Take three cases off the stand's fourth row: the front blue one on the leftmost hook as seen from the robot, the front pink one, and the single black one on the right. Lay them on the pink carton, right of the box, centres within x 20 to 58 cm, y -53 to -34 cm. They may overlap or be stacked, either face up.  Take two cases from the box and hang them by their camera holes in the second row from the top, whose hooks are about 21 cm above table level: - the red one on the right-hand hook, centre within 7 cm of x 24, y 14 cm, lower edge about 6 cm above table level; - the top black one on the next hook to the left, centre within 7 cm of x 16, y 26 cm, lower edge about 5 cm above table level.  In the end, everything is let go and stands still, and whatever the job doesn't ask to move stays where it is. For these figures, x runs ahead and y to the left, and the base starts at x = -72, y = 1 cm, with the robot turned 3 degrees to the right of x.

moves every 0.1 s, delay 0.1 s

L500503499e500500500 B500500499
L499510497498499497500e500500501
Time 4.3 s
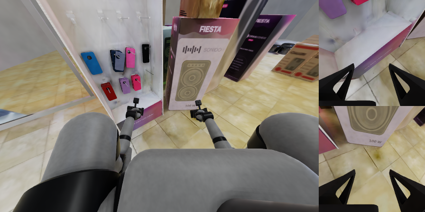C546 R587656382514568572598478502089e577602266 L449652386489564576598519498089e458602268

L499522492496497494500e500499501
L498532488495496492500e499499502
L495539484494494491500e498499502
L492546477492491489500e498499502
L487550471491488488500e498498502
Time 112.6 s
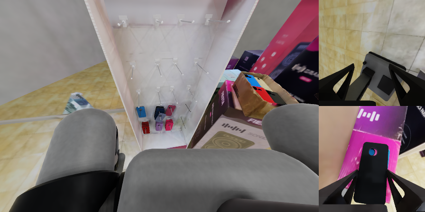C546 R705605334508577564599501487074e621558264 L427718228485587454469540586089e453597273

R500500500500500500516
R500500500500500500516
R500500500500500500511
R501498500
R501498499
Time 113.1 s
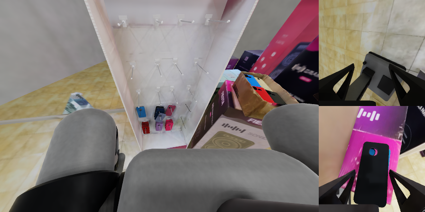C546 R705605334508576564599501486088e621558263 L427718228485587454469540586089e453597273

R501498499
R501498499
R501497499
R501497499
R501477498503501499500
R500456497507502499500
R498448504505503498500
R495452512502505499500
R489452521503506499494
R486450525504506498494
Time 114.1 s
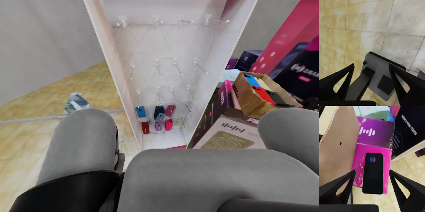C546 R703585337515572568597501477087e621559261 L427718228485587454469540586089e453597272

R478454530504504498488
R472464532503504499488
R469479530502502500488
R469488526502501500488
R473494522502501500488
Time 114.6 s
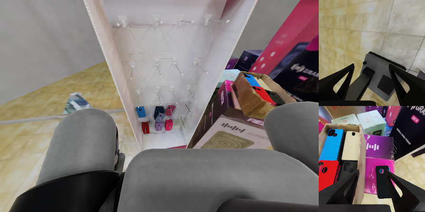C546 R692570350522569569595500470066e620558265 L427718228485587454469540586089e453597273

R471498522501501501488
R470500520500501501488
R472499519501500500488
R483498512501500500492
R487500509
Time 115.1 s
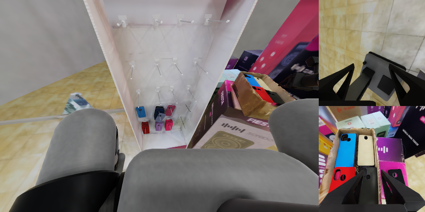C546 R678571359522568570595501468043e616563270 L427718228485587454469540586089e453597273

R487499508
R486499509
R489499507499500500500
R492499505
R493496505
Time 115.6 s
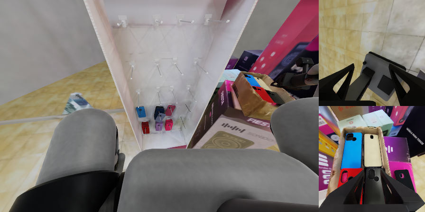C546 R672573363522569569595502468041e613566273 L427718228485587454469540586089e453597273

R494497504
R494498504
R494498504
R495498503500501499500
R497497502
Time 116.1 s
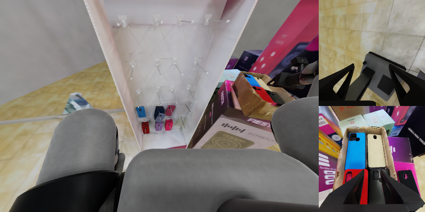C546 R669573365522569569595502468041e612567274 L427718228485587454469540586089e453597273

R499497502e503497498
R501496501e504495497
R501496500
R502498499
R502498499
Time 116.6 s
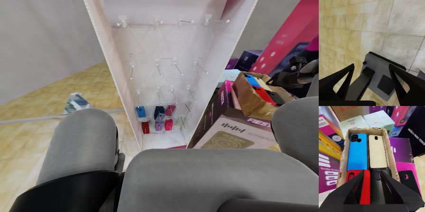C546 R668572365523569569594501467041e612567274 L427718228485587454469540586089e453597273

R502498499
R502498500
R502497500
R502498499
R502499499
R502498499
R502498500
R502498500
R501498500
hold
R501498500
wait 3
B497503500
B494507500
B491511500
B490513500
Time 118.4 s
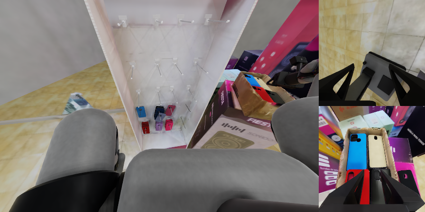C546 R668572365523569569594501467041e612567274 L427718228485587454469540586089e452597273

B490515500
B490515500
B490515500
B490514500
B489514500
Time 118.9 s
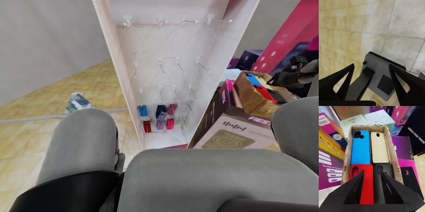C546 R668572365523569569594501467041e612566274 L427718228485587454469540586089e453597273

B490514500
B492511500
B495507500
hold
hold
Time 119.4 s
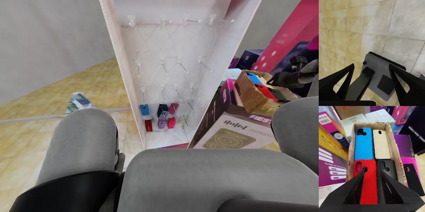C546 R668572365523569569594501467041e612566274 L427718228485587454469540586089e453597273

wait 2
R501502501499500500500
R501504503498500501500
R500503504
R501499504499499500500
R502500505498499500500
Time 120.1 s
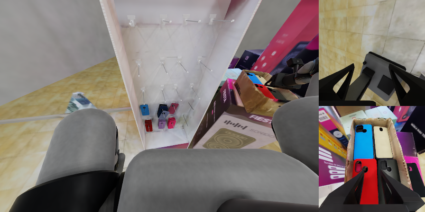C546 R668575366522571567595501468041e612565275 L427718228485587454469540586089e453597273

R501501504
R501499504498500501500
R501500504
R501499504499500500500
R501500503499500500500
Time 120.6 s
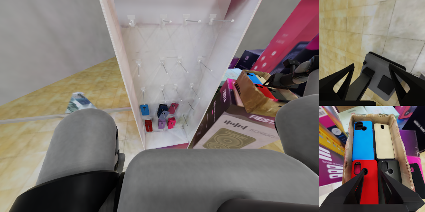C546 R669577368521574564595501468041e613562277 L427718228485587454469540586089e453597273

R500503504498500501500
R501501503
R501500502
R501501502e503497497
R501503501e503497497
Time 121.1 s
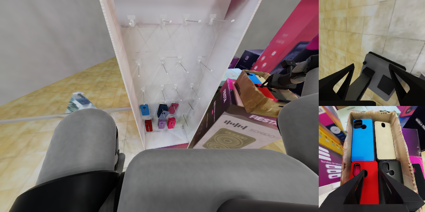C546 R669579369520575563595501468041e613561278 L427718228485587454469540586089e453597273

R502505499
R502508498
R501508498
R501507499
R501508499
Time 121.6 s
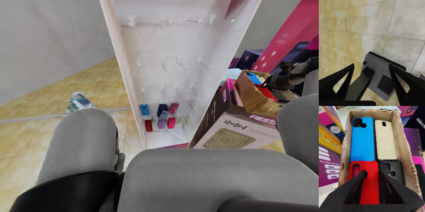C546 R669581370520575563595501469041e613561277 L427718228485587454469540586089e453597273

R501508499
R501510498
R500512498
R500500500500500500500
R500500500
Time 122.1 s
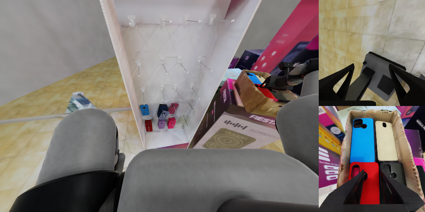C546 R669581371520574564595501469041e613562277 L427718228485587454469540586089e453597273

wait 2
R500502499500500500494
R500501500500500500494
R500501500500500500488
R500501499500500500488
R500501499500500500488
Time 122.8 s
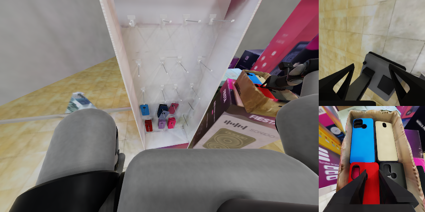C546 R669581371520574564595501469029e613562277 L427718228485587454469540586089e453597273

R500501499500500500488
R500501499500500500494
R500501499500500500494
R500503499499500501494
R500502499499500501504
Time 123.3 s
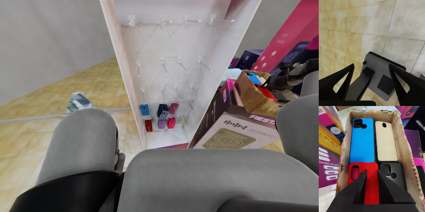C546 R670581371520574564595500469026e613562277 L427718228485587454469540586089e453597273

hold
hold
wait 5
R499485500502500499500
R499470500503500499500
R497454503509501497500
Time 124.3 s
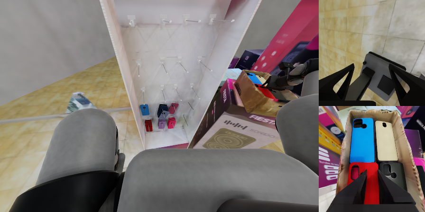C546 R669580370520575563595501469026e613562277 L427718228485587454469540586089e453597273

R496441507515500494500
R488448511517500492500
R481464512517500493500
R474476513518499493500
R473477511518500493500
